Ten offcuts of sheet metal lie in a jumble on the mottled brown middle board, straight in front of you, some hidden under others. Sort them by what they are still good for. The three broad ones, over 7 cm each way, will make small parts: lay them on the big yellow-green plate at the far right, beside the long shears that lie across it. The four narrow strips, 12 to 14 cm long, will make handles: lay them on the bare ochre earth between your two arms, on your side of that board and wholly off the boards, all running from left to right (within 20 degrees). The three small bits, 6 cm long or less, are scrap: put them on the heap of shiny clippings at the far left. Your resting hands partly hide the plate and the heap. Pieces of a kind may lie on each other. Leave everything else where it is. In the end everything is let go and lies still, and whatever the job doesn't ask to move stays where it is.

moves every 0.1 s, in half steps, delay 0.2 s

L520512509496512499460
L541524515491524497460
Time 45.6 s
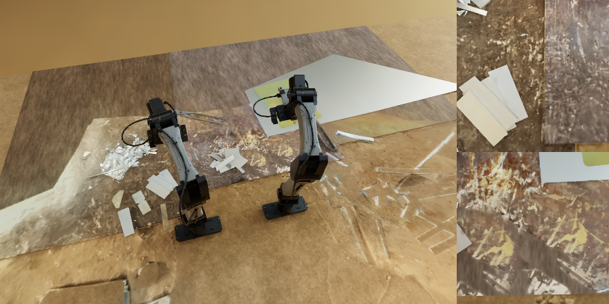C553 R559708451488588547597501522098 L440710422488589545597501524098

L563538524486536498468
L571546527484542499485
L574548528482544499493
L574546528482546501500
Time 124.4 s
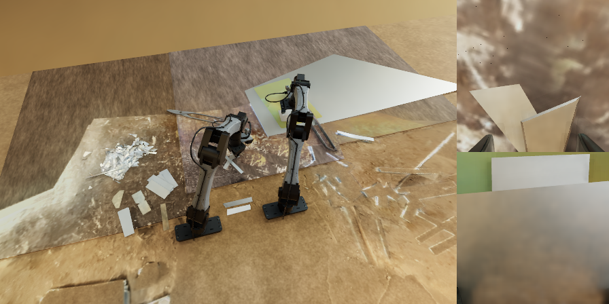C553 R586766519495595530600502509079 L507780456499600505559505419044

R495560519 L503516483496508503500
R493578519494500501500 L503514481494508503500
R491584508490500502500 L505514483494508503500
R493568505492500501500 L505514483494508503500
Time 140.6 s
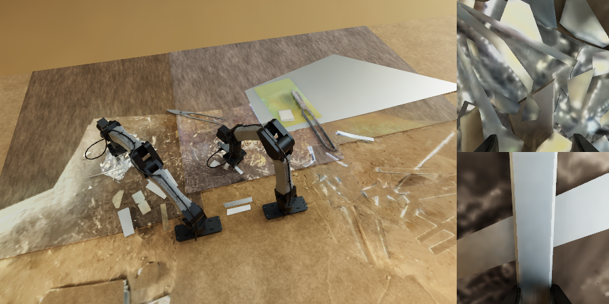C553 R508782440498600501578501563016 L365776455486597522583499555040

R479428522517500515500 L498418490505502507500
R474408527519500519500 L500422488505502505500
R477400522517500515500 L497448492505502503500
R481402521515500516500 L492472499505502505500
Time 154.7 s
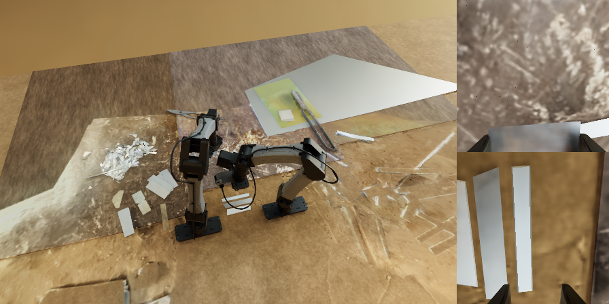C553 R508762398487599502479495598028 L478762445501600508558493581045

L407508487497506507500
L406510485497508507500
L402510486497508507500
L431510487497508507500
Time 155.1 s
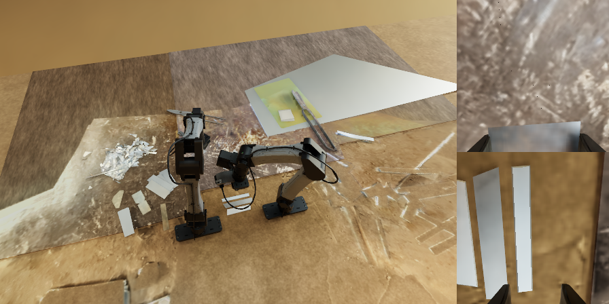C553 R508762398487599502479495598028 L464761445499600509557493582045

L433510489497508507500
L426510492497508507500
L406510493497506509500
L427508498497506507500
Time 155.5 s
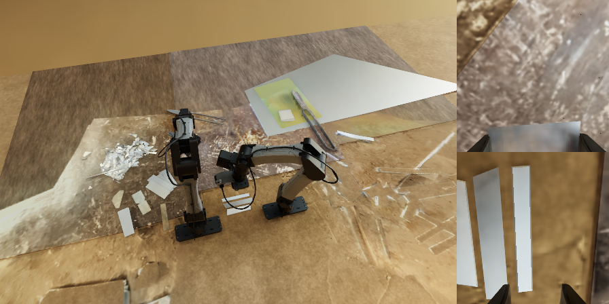C553 R508762398487599502479495598028 L453761444498600509558493581045

R498496514500494500513 L427510502497506509500
R497492531500486498513 L421518501495506507500
R495490543500480498506 L404522496495504507500
R497498531497482496500 L426522496493504507500
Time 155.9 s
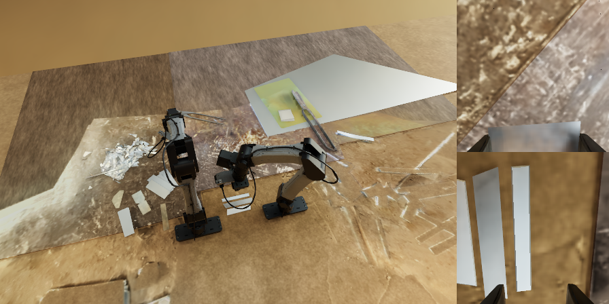C553 R508761399486599503478494597037 L441759444496599512558493581045

R497502533495476493500 L427520498495506507500
R497500543495472493500 L419518501495506507500
R491496558495466493500 L400520498495506507500
R494500537495472495500 L424522496495506505500
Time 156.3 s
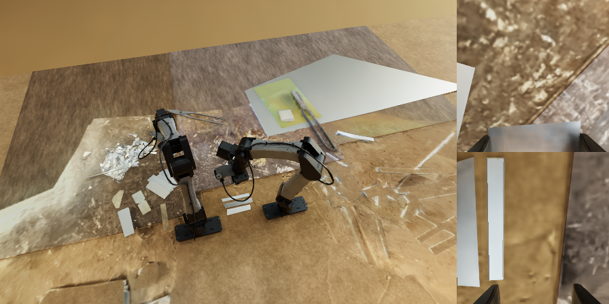C553 R507759406487599503471494596040 L430760444494599512558494581045

R494500537495468495500 L428522496493506505500
R495498543495466493500 L422522497493506505500
R492496560495464493500 L404522496493504505500
R494502539495472495500 L427526490492504503500
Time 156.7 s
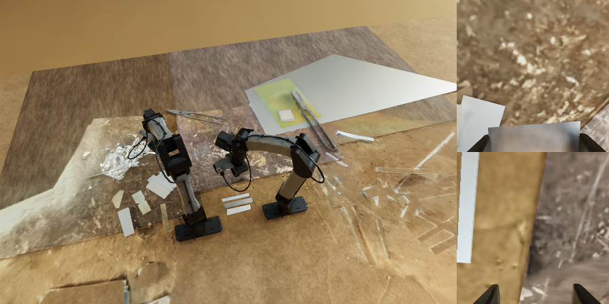C553 R506756415490599501459495591040 L419759445492599513558494581045

R494502539495470497500 L427526490492504503500
R497500545495468495500 L422526493492506503500
R494498560495466493500 L404526494493504505500
R495506541495474495500 L429530489492504503500
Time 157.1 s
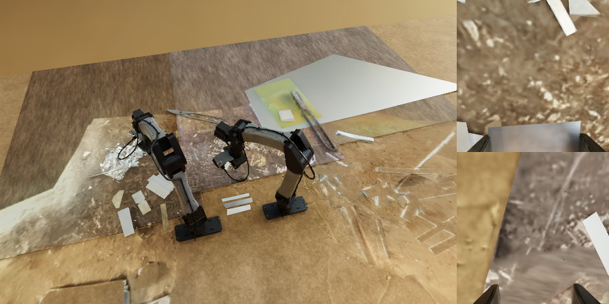C553 R505753423492600501447495585040 L407759445490599513558495581045

R495508541495472495500 L431530489492504501500
R496504549495470493500 L423528490492504501500
R494504564495466493500 L403530492494504503500
R497510545495474495500 L427532488494504501500
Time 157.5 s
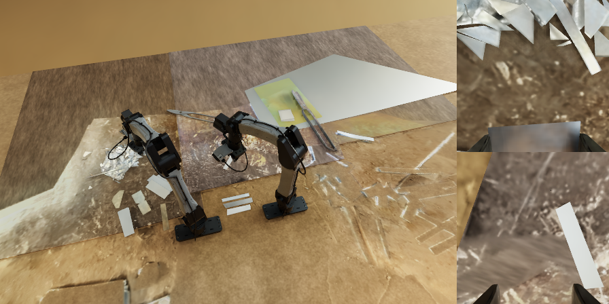C553 R503751432494600500437496577040 L396759446488598513558496581045

R499518545497472494500 L431534489494504501500
R500522549497472492500 L430532491494504501500
R499528555497472492500 L422534493494504501500
R504530546496474490500 L429538487494502499500
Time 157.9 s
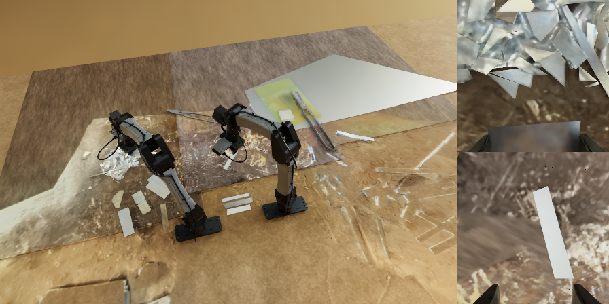C553 R502749440495600499427496568040 L384760446485598514558497581045

R506536534496476490500 L441538488494502499500
R506540525497480492500 L452536490494504499500
R508544521497482492500 L458534491494504499500
R507544519497486492500 L462538490494502499500
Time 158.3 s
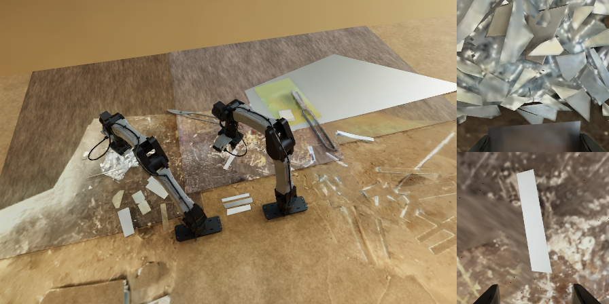C553 R501751447496600499419498559040 L374760445484598514558498581045

R507542515497488492500 L466538489494502499500
R508542513497490492500 L469538487493502497500
R510542512497492492500 L469538487493502497500
R512544510496492490500 L469538487493502497500
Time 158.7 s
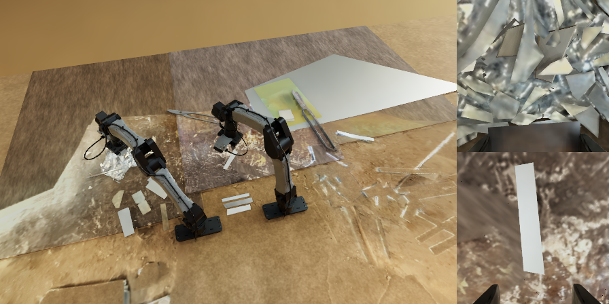C553 R500754449497600499415498553040 L370760446483597514559499581045

R513546508494492489500 L471540487493500497500
R515544504494494489500 L478540488493500497500
R515540504494498491500 L482538487493500497500
R514534502495500493500 L486536486493502497500
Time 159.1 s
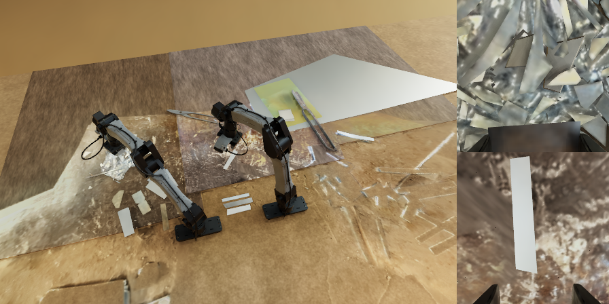C553 R500755450497600500413497549040 L367761446482597514559499581045

R514534500492500491500 L488536486493502497500
R514536500492500491500 L488538486493500497500
R514534500492500491500 L488538486493500495500
R514530498495500493500 L490536488493500495500
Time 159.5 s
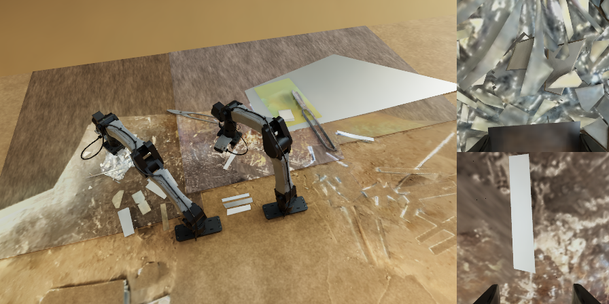C553 R500756451497600500413498549040 L366761446482597514559499580045

R510520496 L494528491
R504510497 L497506496
R502504500 L500492500
L500492500
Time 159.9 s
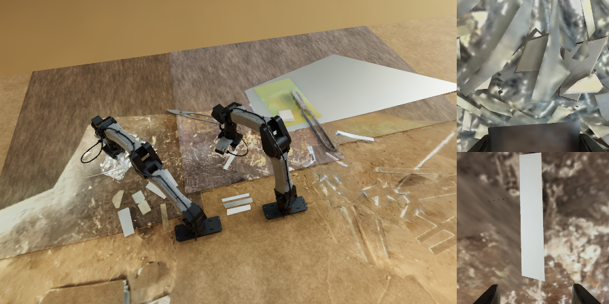C553 R501759451500600498413501549040 L365766444485598511559500581045

L500492500
L500492500
L500492502
L500492502
L500492502
L500492502
L500492502
R502522500 L500492502
R504546501 L500494502
R510568498 L500496502
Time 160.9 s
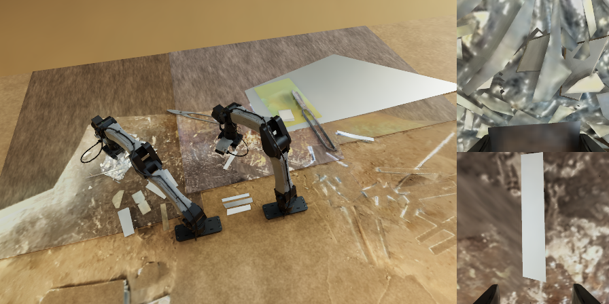C553 R501760451500600498413501549040 L365766444484598511559500580045

R512578496 L500496502
R511562494 L500496500
R509558494
R504556499
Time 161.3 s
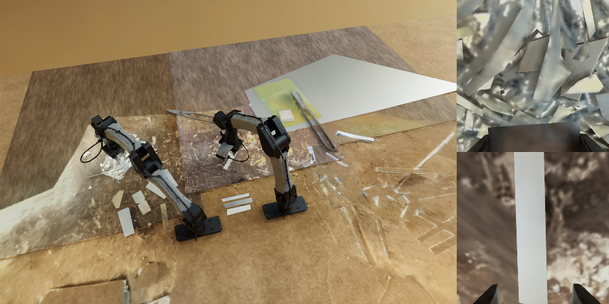C553 R502772451500600499413501549040 L365766444484598511559500580045

R504548497
R505534493
R502516498 L497520505
R500510500 L491540508
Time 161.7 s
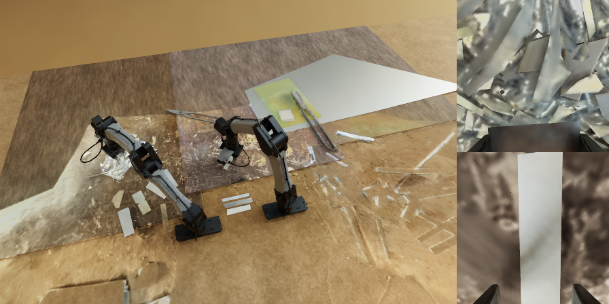C553 R503781451501600498413502549040 L365766444484598511559500580045

R500508500 L491560508
R500506498 L493572505
R500506498 L498570500
R500508498 L503568495495500493500
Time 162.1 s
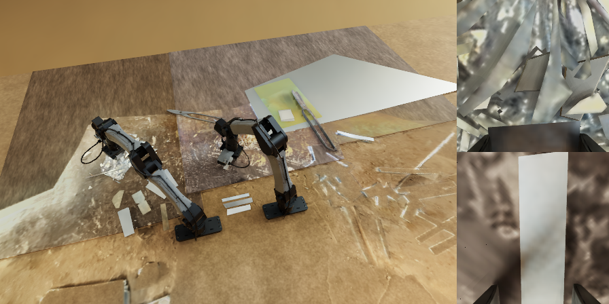C553 R503782451500600498413501549040 L362769446482597514559500580045

R502508498 L507560493495500493500
R502508498 L507550493495500493500
R500508498 L507536493495500495500
R502508498 L505528495
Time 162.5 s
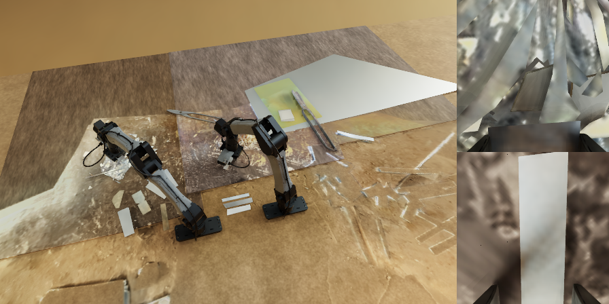C553 R503782451500600498413501549040 L362775447482597513559500580045

R502508498498500498495 L505528495497500494514
R502508498498500500495 L505522495497500496512
R502508498498500500492 L503520495497500496506
R502508498498500498492 L503518495
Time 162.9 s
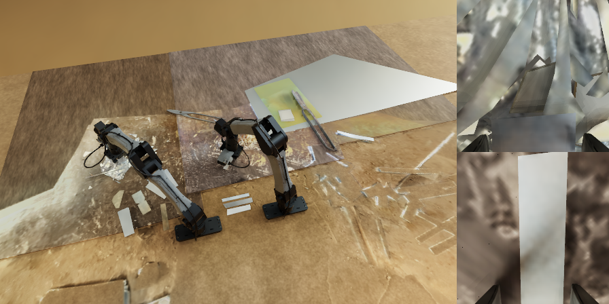C553 R503782451500600498413501549037 L362777446482598513559500580054

R502508498498500498492 L502512498
R500508498498500498492 L502512498
R499508496498500500492 L502512498
R499508496498500500492 L502512498
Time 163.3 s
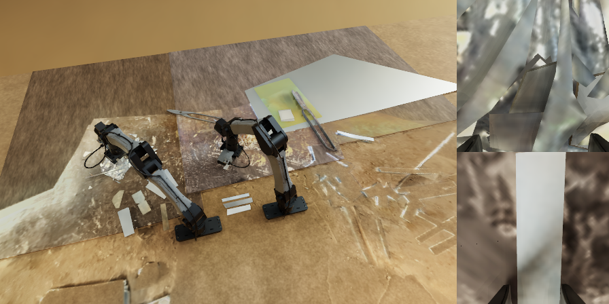C553 R503782451500600498413501549026 L362778446483598513559500580057

R499508496498500498492 L502512498
R499508496498500498495 L502510498
R500508498498500498495 L502510500
R498496500502500502506 L505484495
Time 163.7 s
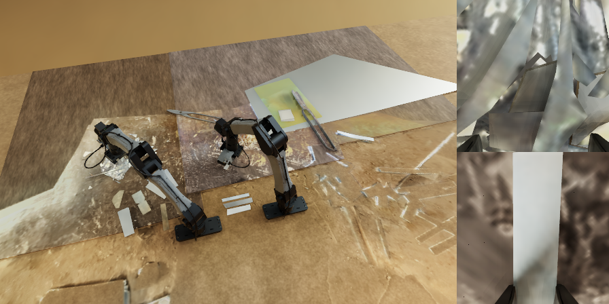C553 R503782451500600498413501549022 L362778446483598512559500580057

R494482503505500505500 L509460494
R491470508507500507500 L507428495
R486456512512500510500 L500400500507500507500
R485450517514500512500 L497406505508500509500
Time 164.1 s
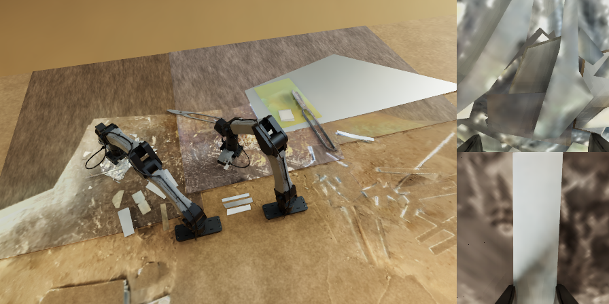C553 R503782451500600498413501549022 L365778444487599509559501580057

R479428522516500513500 L497408505512500512500
R478406524517500515500 L498412502512500514500
R479398522517500515500 L502428502510500512500
R479398520516500513500 L500428502510500512500
